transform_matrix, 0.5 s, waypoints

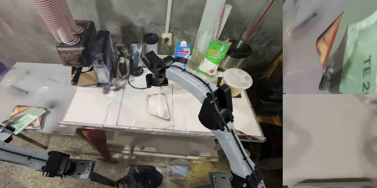R 444 -6 242, 41 9 -91, 20 -98 0, 63. L 141 772 171, 83 33 -44, -18 -59 -78, 62. Camera -77 -1 868, 58 9 -81, 9 -99 -4
right matrix: 0.891 0.203 0.406 0.444 0.184 -0.979 0.085 -0.006 0.415 -0.001 -0.910 0.242; gripper: 0.063
left matrix: 0.526 -0.181 0.831 0.141 -0.733 -0.593 0.334 0.772 0.432 -0.785 -0.444 0.171; gripper: 0.062

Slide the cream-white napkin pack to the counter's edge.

right matrix: 0.902 0.212 0.377 0.461 0.199 -0.977 0.073 -0.004 0.384 0.009 -0.923 0.176; gripper: 0.062
left matrix: 0.570 -0.179 0.802 0.147 -0.712 -0.596 0.373 0.746 0.411 -0.783 -0.467 0.182; gripper: 0.063
